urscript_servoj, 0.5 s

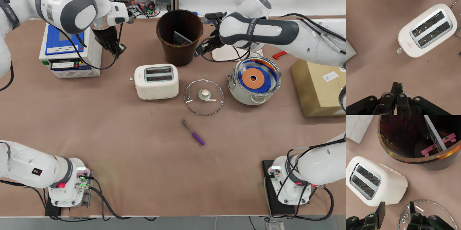R joints 17 10 16 -117 37 143 -25, 516 -110 251, 4 51 -86, 54 -73 -41, 40. L joints -21 -10 -14 -116 -2 106 -3, 416 245 377, -1 0 -100, -49 -87 0, 0. Camera -94 17 1061, 35 0 -94, -1 -100 -1
servoj([0.2948, 0.1805, 0.2820, -2.0434, 0.6385, 2.4913, -0.4344]) # right
rq_move(133) # right
servoj([-0.3650, -0.1748, -0.2380, -2.0182, -0.0379, 1.8475, -0.0468]) # left
rq_move(254) # left

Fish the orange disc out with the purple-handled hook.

servoj([0.4925, -0.0092, 0.2744, -2.3414, -0.0957, 2.6960, 0.4654]) # right
rq_move(135) # right
rq_move(255) # left
